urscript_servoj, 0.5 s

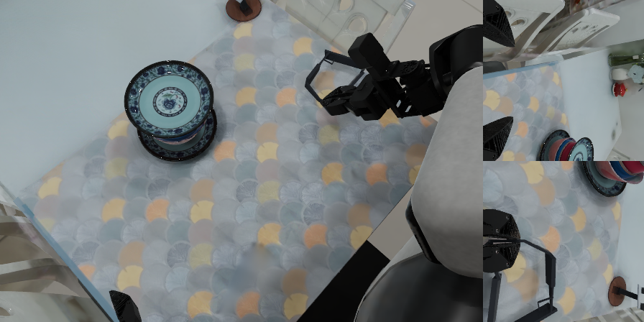R joints 22 -47 -2 -129 -63 51 -26, 381 -284 66, 61 11 -79, 17 -99 -1, 3. L joints 19 10 28 -155 -14 74 -55, 379 332 232, 79 -22 -57, -27 -96 -1, 92. Camera 160 209 970, 26 -27 -93, -72 -70 0
servoj([0.3771, -0.8186, -0.0305, -2.2531, -1.0992, 0.8854, -0.4488]) # right
rq_move(246) # right
servoj([0.3379, 0.1770, 0.4829, -2.7038, -0.2513, 1.2965, -0.9577]) # left
rq_move(0) # left

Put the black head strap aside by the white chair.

servoj([0.1859, -1.0356, 0.1335, -2.0444, -0.8472, 0.7698, 0.0997]) # right
rq_move(255) # right
